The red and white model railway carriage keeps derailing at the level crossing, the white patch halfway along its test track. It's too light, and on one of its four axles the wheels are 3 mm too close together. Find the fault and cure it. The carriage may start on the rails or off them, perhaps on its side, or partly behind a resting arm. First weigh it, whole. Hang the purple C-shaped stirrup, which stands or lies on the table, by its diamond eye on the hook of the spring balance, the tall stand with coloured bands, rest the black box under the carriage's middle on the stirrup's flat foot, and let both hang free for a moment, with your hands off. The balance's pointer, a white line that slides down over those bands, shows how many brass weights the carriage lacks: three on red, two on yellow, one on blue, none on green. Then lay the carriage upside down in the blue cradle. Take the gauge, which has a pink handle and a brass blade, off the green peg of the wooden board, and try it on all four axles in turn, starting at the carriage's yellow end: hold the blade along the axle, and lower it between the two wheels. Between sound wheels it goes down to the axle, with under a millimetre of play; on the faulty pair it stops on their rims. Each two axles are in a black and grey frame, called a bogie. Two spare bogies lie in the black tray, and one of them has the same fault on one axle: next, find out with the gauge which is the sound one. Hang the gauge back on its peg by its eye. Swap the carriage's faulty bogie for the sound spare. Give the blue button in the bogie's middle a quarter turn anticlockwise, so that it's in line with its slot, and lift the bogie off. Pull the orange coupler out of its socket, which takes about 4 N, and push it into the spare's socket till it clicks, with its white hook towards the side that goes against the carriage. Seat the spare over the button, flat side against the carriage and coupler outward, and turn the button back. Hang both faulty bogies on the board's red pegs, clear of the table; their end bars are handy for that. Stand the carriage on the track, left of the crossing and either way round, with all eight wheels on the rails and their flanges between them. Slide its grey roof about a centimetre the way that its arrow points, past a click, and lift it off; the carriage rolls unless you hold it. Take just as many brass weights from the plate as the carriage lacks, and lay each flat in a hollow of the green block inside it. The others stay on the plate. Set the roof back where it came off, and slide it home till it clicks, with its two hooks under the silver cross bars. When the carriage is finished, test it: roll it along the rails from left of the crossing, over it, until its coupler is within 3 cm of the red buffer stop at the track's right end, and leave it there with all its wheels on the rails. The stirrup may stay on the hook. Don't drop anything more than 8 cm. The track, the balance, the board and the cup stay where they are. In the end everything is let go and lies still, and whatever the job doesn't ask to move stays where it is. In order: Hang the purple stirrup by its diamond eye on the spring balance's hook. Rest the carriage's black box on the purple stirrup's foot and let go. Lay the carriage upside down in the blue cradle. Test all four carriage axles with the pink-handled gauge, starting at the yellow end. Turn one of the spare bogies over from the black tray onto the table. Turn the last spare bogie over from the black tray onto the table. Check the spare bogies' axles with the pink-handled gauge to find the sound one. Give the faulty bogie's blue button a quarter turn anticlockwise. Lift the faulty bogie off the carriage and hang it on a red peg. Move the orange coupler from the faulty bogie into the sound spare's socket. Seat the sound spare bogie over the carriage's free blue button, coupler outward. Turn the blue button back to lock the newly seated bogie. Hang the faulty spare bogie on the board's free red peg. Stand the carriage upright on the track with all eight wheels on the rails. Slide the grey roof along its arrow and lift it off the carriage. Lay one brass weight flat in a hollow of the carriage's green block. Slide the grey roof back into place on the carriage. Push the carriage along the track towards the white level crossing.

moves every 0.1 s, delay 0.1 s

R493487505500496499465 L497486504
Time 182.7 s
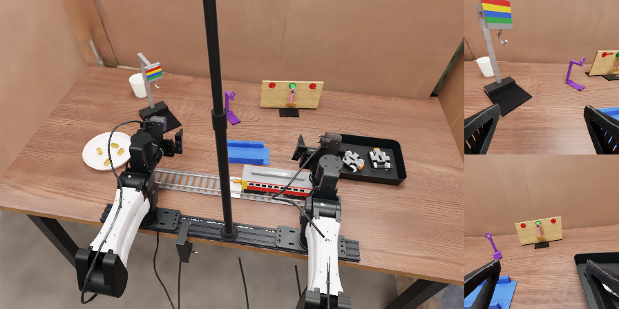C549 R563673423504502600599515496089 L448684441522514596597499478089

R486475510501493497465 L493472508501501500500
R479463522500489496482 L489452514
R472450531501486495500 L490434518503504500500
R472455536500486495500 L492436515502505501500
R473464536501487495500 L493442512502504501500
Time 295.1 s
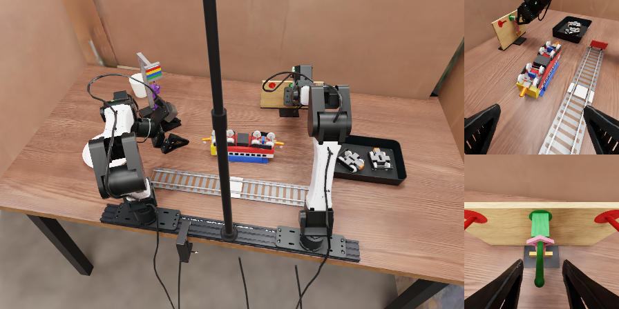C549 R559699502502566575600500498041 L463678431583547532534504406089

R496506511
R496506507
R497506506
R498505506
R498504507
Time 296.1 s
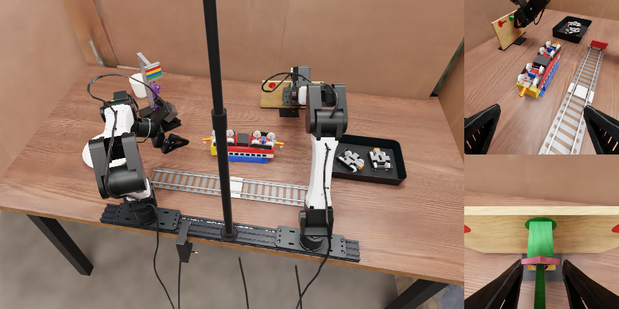C549 R559702507502565576600500498041 L463678431583547532534504406089

R498500501
hold
R498502500
R498502500
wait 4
R499500500500499500460
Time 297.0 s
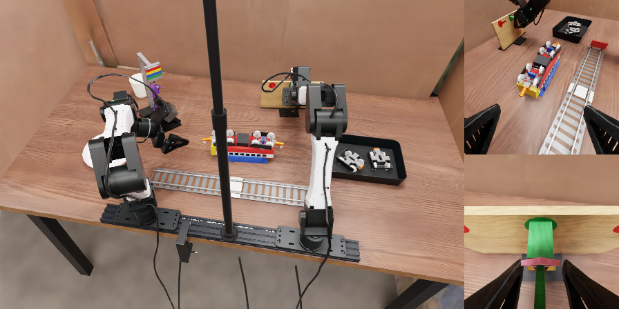C549 R559703507502565576600500498041 L463678431583547532534504406089

R499499500500499500460
R499500500500499500484
R500501499500500500488
R500501499500500500488
R500501499500500500488
R500494493
R500487486
R499484479
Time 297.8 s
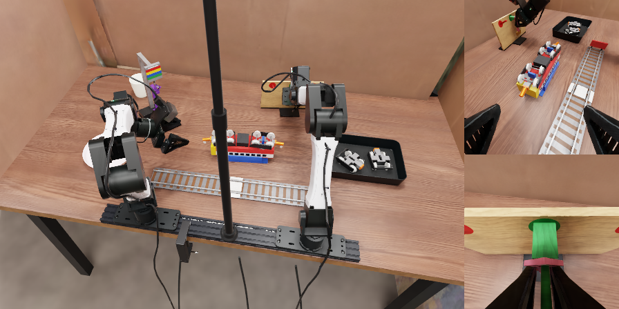C549 R558702507501565576600500498013 L463678431583547532534504406089

R499482474
R499484479
R499485481
R498487481
R498487481
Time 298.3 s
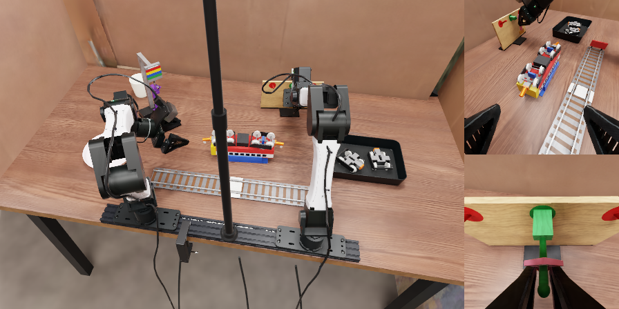C549 R559700501502566575600500498013 L463678431583547532534504406089

R499488485
R498489486
R498488486
R498488484
R498488484
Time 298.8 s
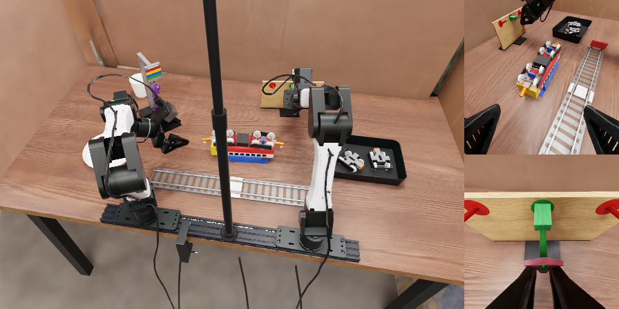C549 R559698498502566575600500498013 L463678431583547532534504406089

R498488485
R498489488
R498490490
R498491491
R498491491
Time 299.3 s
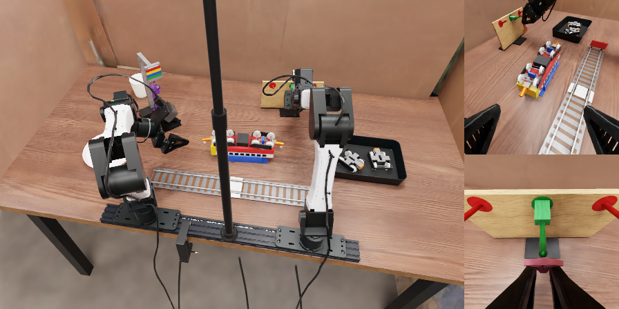C549 R559698496502566575600500498013 L463678431583547532534504406089

R498491492
R498491492
R498491494
R498496496
R498500498
R499503499
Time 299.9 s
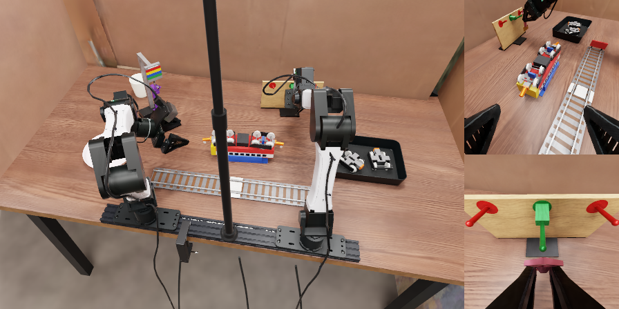C549 R558695495502565576600500498013 L463678431583547532534504406089

R499502499
hold
hold
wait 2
R492498497501494499490
R483496493502488498490
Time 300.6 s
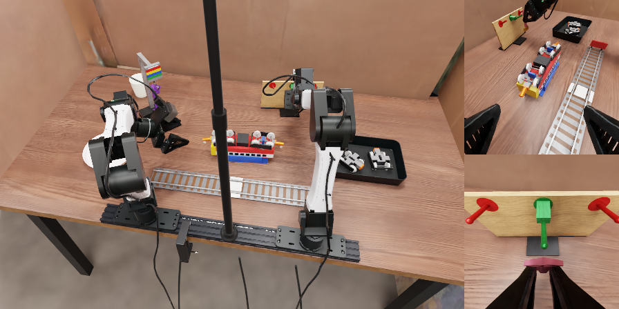C549 R558695494501565576600500498013 L463678431583547532534504406089

R473493488502481497490
R465488486504476497490
R460488484504473497490
R459490482503471497490
R458492481503470496490
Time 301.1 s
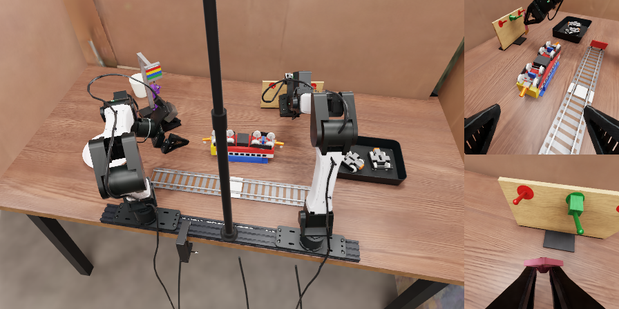C549 R547693487484564575597498522013 L463678431583547532534504406089

R458492480503470496490
R458491480504470496490
R458491480504470497490
R458483484507470497490
R457476487509470497490
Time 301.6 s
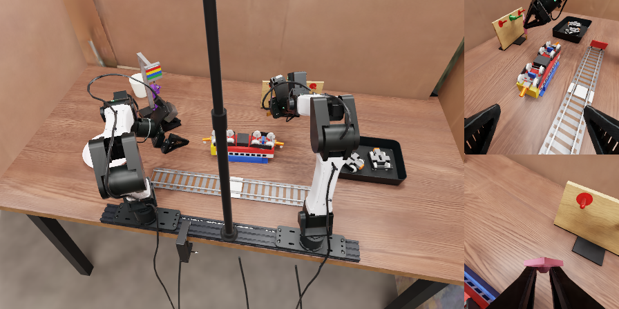C549 R532691479462564567584494553013 L463678431583547532534504406089

R457477486509470497490
R457478485508470497490
R458483487507470498490
R458487488507470499490
R458486488508470499490
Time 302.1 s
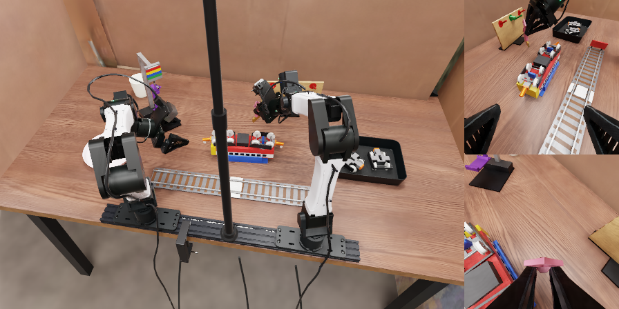C549 R516689469444565552562490578013 L463678431583547532534504406089

R458487487507470499490
R457487487507470499490
R458488487507470500490
R458489487507470500490
R459489486507470500490
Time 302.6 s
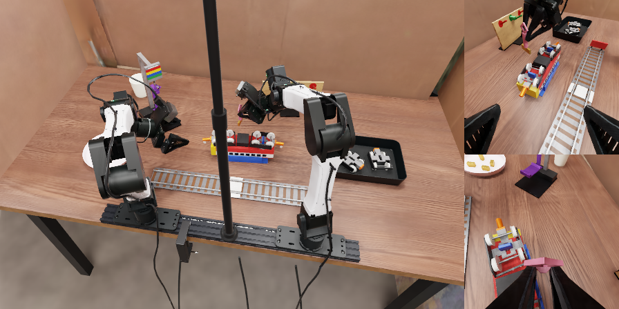C549 R502686460432566532531487594013 L463678431583547532534504406089

R459489487508470501490
R462489489508472502490
R471491493507478502490
R476494494506481502490
R479496495505484502490
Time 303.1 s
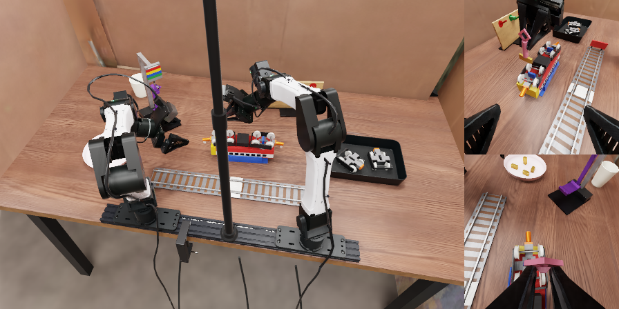C549 R490683452427567513503484599013 L463678431583547532534503406089

R479498496504485503490
R481499497504487503490
R485499498503489503490
R489501500502491503490
R491503502502493503490
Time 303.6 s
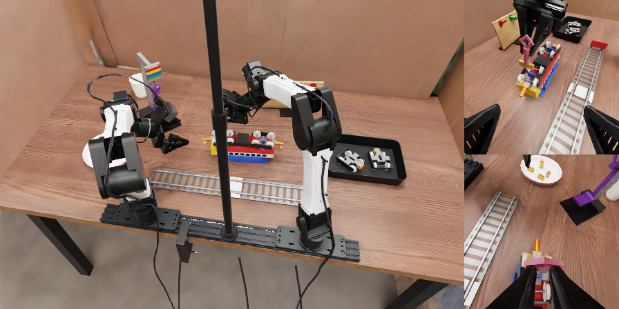C549 R486684449427568506490481598013 L463678431583547532534503406089

R492506502501494503490
R493507501501495503490
R493507501500495503490
R494508501500496503490
R495508500499496503490
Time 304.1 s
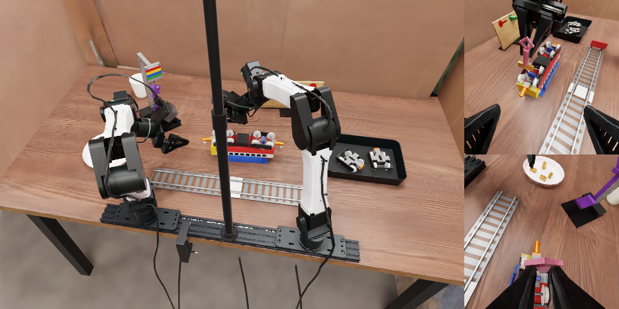C549 R485684449426567506488479597013 L463678431583547532534503406089

R495508499498496503490
R495509499498496502490
R495509499498496502490
R496507499498497502490
R497502500
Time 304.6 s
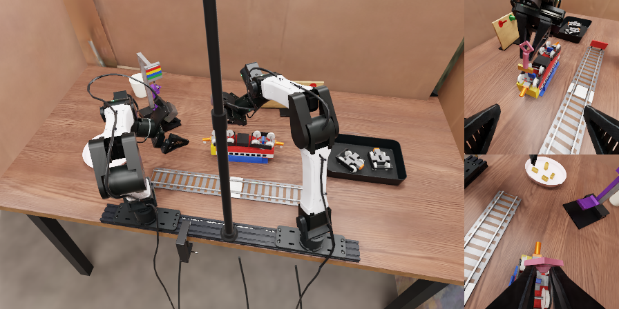C549 R484687449425566503486480597013 L463678431583547532534503406089

R498498500
R499498501
R500498502
R500499502
R500499502
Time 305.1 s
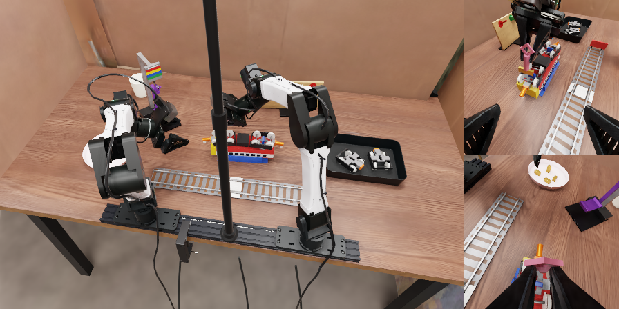C549 R484686448424565501485480597013 L463678431583547532534503406089

R500498502
R500498502
R500498502
R500498502
R500498502
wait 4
R500503500
R499506500500501500490
R499509500
